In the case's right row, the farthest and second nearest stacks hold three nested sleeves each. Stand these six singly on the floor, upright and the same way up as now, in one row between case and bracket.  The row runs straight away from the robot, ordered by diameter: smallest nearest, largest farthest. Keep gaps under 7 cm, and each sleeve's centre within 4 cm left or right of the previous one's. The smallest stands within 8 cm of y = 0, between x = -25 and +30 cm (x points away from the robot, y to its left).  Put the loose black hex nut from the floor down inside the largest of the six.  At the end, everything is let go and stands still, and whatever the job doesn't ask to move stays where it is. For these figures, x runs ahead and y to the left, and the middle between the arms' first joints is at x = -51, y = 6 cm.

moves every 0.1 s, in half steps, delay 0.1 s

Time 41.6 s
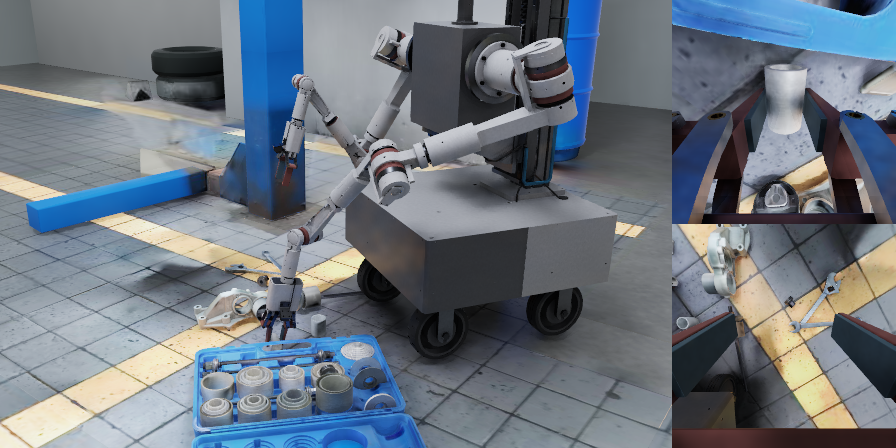C520 R456655771473596490468501595078e523644811 L457736665480598505407482468031e529595632

L496484499
L498494499
hold
hold
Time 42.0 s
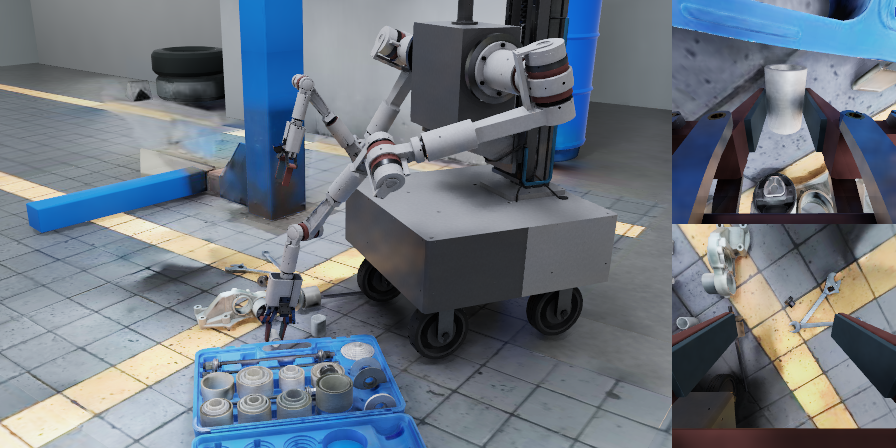C520 R456655771473596490468501595078e523644811 L457733664480598504407482468031e527591630

hold
L500500500491542501490
L500500500482584504490
L499500502480594503490
L500500500480594503490
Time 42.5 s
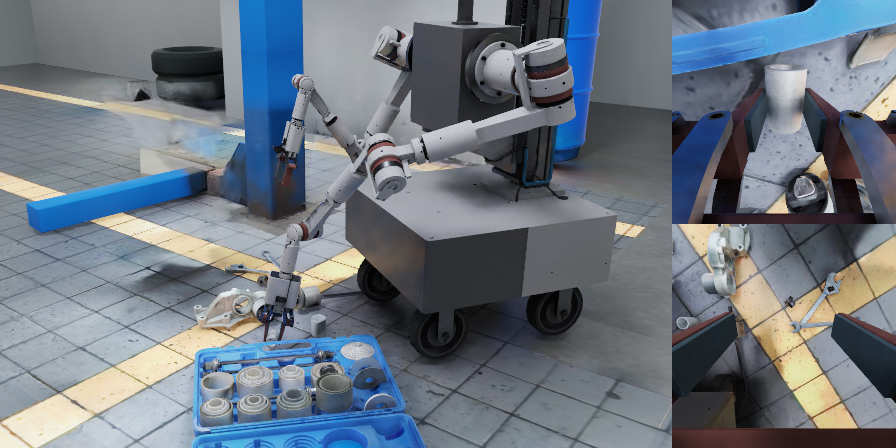C520 R456655771473596490468501595078e523644811 L456733664479598504403479511031e527592629

L499500502482592504490
L501502498480594503490e507516481
L502502501480594503490e509518482
L503502503482592504490
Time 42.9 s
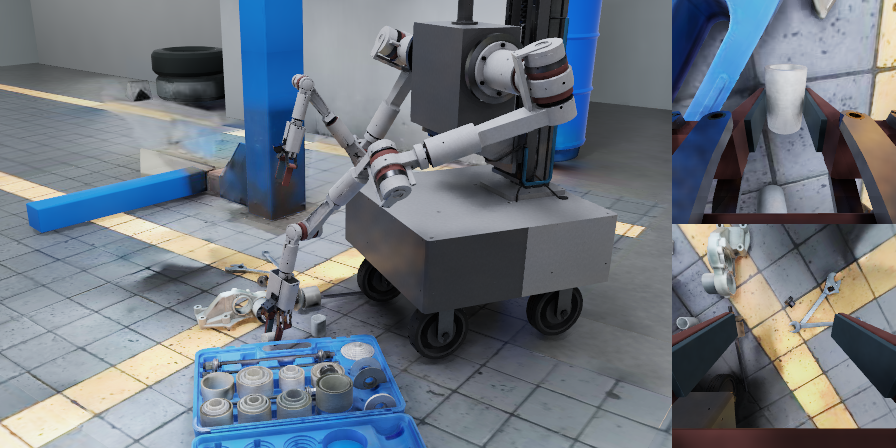C520 R456655771473596490468501595078e523644811 L456733664479598504437484576031e528595626

L501500503481592506490
L500500500479594505490
L501500498480596503490
L500500500480594503490
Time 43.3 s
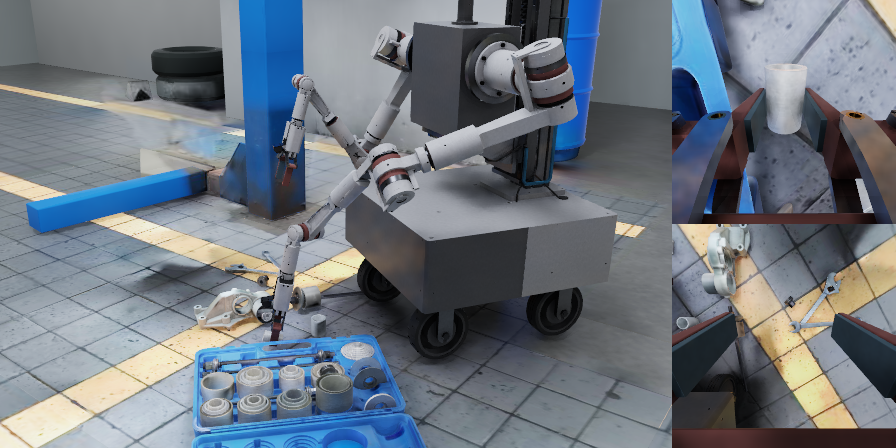C520 R456655771473596490468501595078e523644811 L457733664479598504505497600031e529596625

L500500500479592505490
L499500502479592505490
L500500500480594503490e507514492
L500500500480594503490e508514490
